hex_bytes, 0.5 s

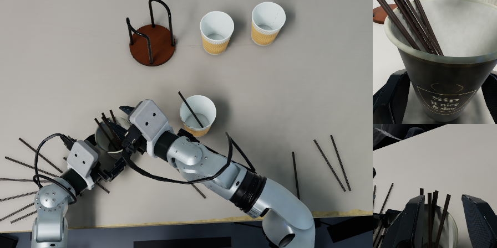R -124 806 288, -80 24 55, 58 8 81, 32. L -139 898 265, 63 26 73, 76 -1 -65, 61. Camera 939, 0 95 32, 100 0 0

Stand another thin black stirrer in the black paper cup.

8A8A936BB6E167F8A49C98008008008008008004A2
